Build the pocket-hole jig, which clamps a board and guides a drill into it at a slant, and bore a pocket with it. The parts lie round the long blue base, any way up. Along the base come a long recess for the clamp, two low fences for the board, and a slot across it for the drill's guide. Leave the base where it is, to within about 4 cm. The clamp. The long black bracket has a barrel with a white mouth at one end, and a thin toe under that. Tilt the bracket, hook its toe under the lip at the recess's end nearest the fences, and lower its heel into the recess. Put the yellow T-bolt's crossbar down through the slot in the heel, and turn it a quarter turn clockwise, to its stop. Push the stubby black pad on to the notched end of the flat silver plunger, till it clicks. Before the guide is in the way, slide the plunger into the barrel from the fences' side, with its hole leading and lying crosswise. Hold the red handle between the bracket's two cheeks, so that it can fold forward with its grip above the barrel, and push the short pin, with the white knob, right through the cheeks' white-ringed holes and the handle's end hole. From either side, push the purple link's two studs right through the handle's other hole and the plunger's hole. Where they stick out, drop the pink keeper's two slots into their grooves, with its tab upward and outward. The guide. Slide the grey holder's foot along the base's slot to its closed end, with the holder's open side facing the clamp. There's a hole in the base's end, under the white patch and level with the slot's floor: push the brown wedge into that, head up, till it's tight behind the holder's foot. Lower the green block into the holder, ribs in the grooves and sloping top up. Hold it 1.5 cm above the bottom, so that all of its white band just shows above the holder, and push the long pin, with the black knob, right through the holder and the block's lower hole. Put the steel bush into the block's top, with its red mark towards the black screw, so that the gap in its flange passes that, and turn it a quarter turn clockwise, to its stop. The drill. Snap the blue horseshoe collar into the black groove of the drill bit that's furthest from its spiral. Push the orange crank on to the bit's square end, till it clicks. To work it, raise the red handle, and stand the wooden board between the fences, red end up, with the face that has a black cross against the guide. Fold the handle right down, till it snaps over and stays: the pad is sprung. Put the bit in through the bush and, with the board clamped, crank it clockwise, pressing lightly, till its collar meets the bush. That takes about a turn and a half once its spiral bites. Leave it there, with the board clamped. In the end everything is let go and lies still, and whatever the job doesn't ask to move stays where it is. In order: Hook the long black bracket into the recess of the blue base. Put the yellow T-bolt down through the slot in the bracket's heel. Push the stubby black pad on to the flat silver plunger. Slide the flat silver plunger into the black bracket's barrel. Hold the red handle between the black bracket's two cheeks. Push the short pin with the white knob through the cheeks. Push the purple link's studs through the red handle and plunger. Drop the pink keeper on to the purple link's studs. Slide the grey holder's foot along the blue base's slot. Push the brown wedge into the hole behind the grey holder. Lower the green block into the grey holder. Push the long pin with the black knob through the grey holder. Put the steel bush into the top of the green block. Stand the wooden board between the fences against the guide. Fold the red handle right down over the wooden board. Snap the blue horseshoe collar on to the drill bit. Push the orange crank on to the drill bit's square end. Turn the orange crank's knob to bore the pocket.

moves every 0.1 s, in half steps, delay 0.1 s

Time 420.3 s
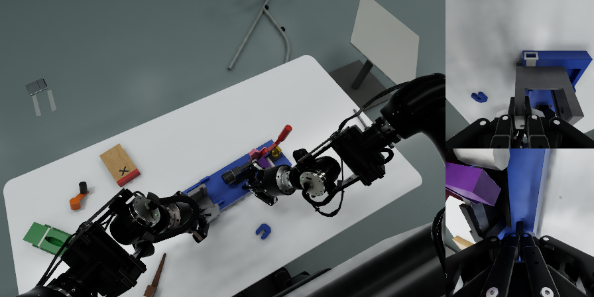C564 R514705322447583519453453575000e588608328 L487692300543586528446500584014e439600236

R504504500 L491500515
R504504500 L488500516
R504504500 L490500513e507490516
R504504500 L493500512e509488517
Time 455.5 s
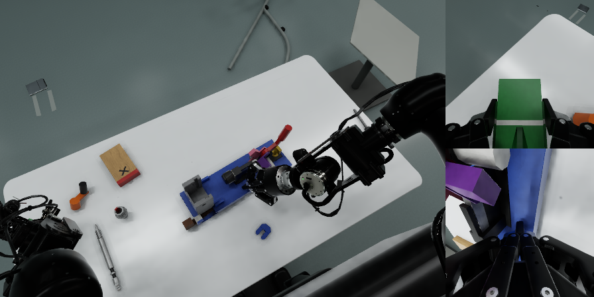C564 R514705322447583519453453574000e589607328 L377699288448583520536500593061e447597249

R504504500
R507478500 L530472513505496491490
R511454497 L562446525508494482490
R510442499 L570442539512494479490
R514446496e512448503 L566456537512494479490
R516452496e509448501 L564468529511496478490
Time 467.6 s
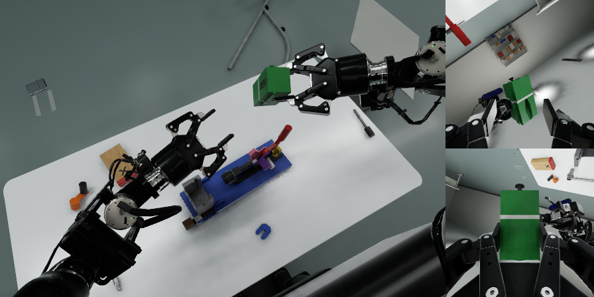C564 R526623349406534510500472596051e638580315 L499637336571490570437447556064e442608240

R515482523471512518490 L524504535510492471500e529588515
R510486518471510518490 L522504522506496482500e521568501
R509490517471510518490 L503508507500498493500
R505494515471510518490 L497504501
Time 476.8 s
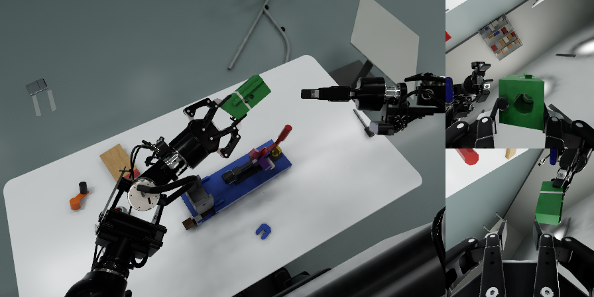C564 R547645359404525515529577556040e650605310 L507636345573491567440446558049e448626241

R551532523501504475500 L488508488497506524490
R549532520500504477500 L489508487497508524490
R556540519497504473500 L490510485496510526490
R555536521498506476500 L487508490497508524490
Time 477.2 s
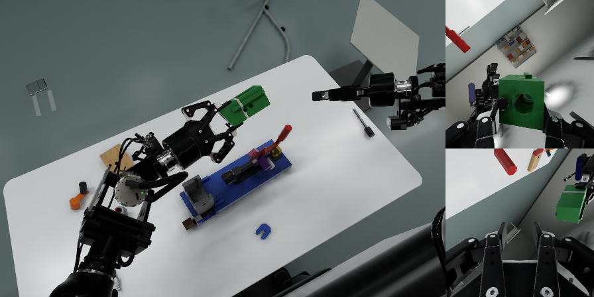C564 R557652363411543517544571555040e651602308 L505638342578506563454438563049e445620240

R553534520498506476500 L488508488497506524490
R559540519498504471500 L488510486498508527490e486450504
R557536518499504474500 L488508486497508524490e488446505
R557534518500506477500 L488506488499508525490
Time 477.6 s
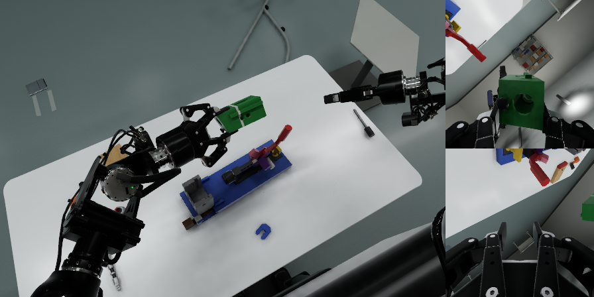C564 R568660366421558518558562553040e652599307 L503640339579520558469432566049e443613240

R563538516499506474500 L489506487498508527490
R561538515499506474500 L487508487497508524490
R559536514499508474500 L487506487497508524490e499450506
R563536512499508474500 L487510487496508526490e500444507
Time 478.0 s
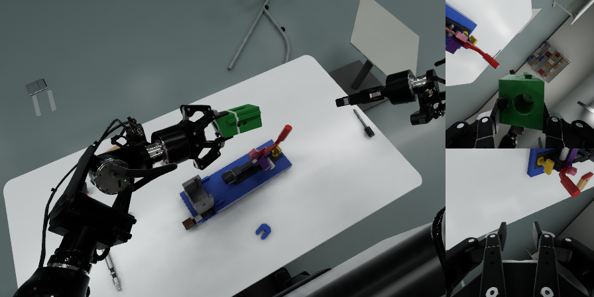C564 R580667369433572521571551549040e652598307 L501642336578535552485430569049e442606241

R559534510498506476500 L486506489499508525490
R560536508498508476500 L488506488499508525490
R564538505499508474500 L488510486498508527490
R559536502498506476500 L488506488497508524490e508450507
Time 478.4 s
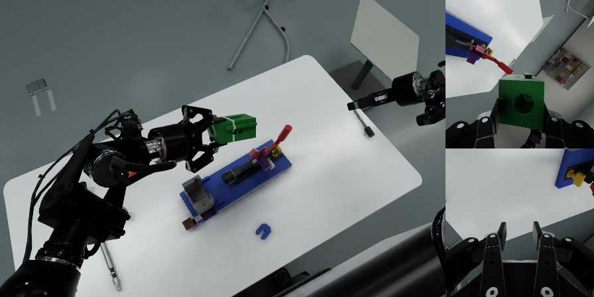C564 R592675371449582524581537545040e652597307 L499644333574549547502429571049e443597242

R559538498496508475500e495488504 L487508487497508524490e511444509
R562540497497510473500e495486504 L484508488498508527490
R555534498498508476500 L488506488499508525490
R551536493497508477500 L487508487497508524490
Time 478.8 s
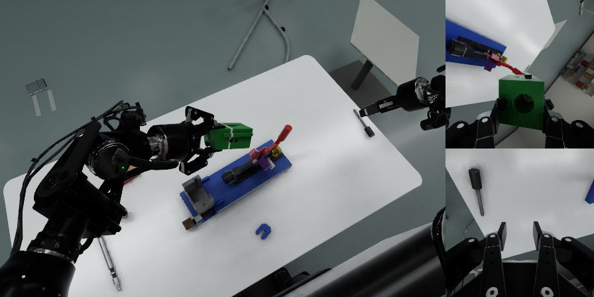C564 R604683371466591525589523539040e652595307 L497646330567562541518432571049e444589243

R554544488496508475500 L485510486498508527490e517452507
R547542484495506476500 L487510487497508524490e520448509
R537550480496508479500 L488506488497508524490
R533560480496508479500 L488508488499508525490
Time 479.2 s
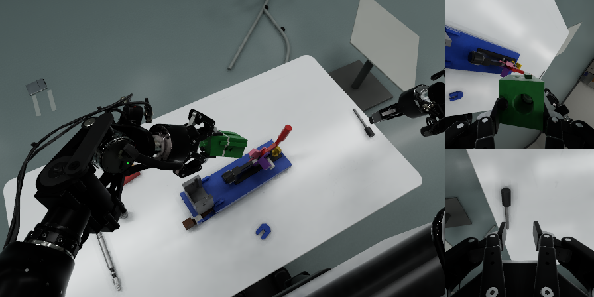C564 R614691369483595525594507533040e651597308 L495648327558573536533438571049e447581245

R531566479495506481500 L488510488499508525490
R517538487497504489500e485504517 L486512485496510530490e529454510
R506514494e489492510 L483514481496512535490e537446512
L482514480496514537490
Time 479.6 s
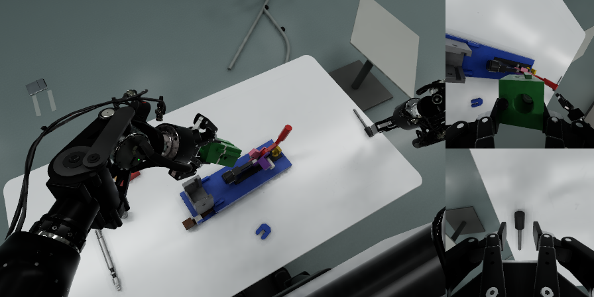C564 R618699366493597524595500530040e649599310 L492652323544585530551449569049e451575246

L481516482496512537490
L481518482496512537490
L482518480496514537490
L482518480496514537490
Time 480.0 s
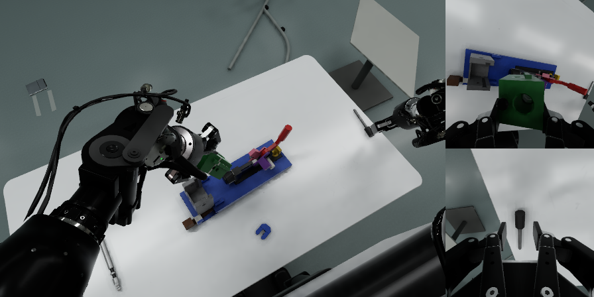C564 R618699366493597524595500531040e649598311 L489656319524594524568466565049e459567249

L481520482496512537490e555460517
Re491488507 L481522482498512538490e559464519
Re491486507 L481522482496512537490
L487514487498508522490
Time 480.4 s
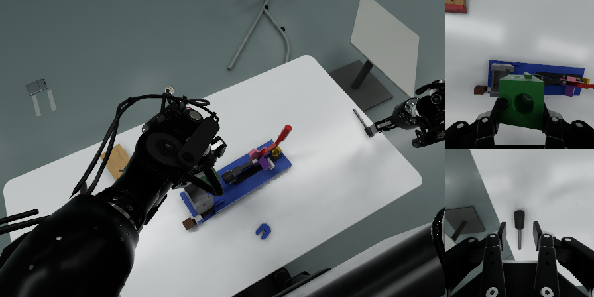C564 R618699366493597524595499531040e648597311 L486660314501598521580487559049e468561252

L487514495501504514490
L488516497499502513490e546484513
L491518495497504512490e556480515
L488512497501504514490
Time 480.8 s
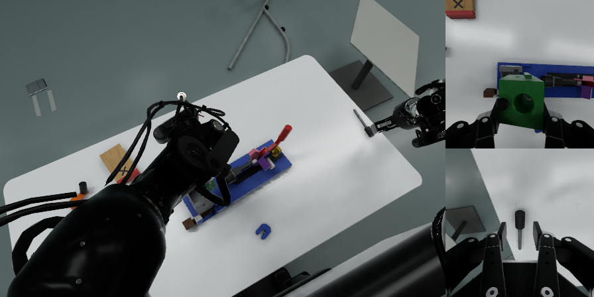C564 R618699366493597524595499531040e648597311 L485664313494598519583494556049e474560254

L488510497500502512490
L490512497499502509490
Re491488507 L489512498501502510490e543492509
Re491486507 L490510497500502507490e546490509
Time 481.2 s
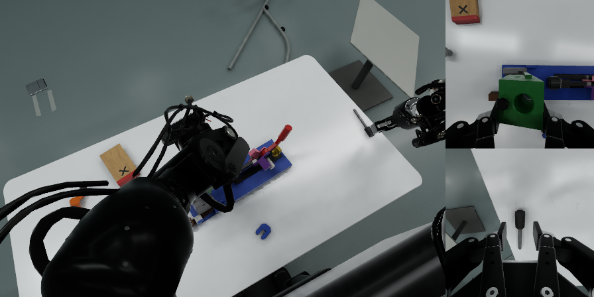C564 R617699366492597524595500530040e648596312 L484667312489598519584498555049e479559256

L488500500500502507490
L491498504
L493498503
L493498503
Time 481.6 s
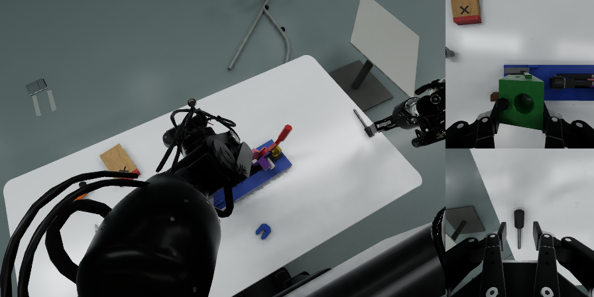C564 R618699366493597524595500531040e647595312 L484667312487597519584500554049e484558257

L493498503
L493498503
L496498502
hold
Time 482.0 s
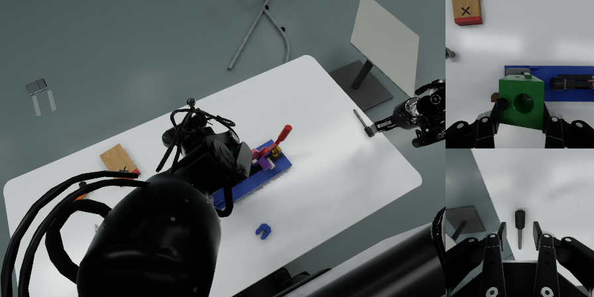C564 R618699366493597524595500530040e647595312 L483667312487597519584501554049e484558257

hold
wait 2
L498504499
L498510496
L500514493
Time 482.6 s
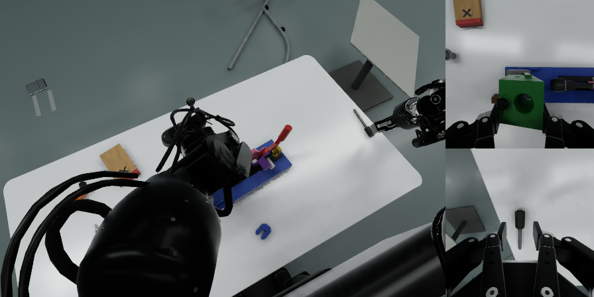C564 R618699366493597524595500530040e647595312 L483667312486597520584501554049e484558257

L501514491
L500512496
L502512497
L502512497e510504506
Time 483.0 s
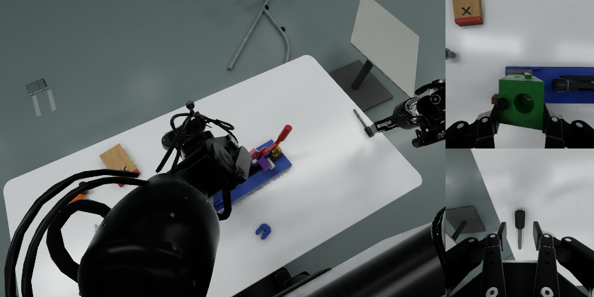C564 R618699366493597524595500530040e647595312 L483669312486597520584501554049e484558257

L502514497
L501512494
L502510492
L501510491
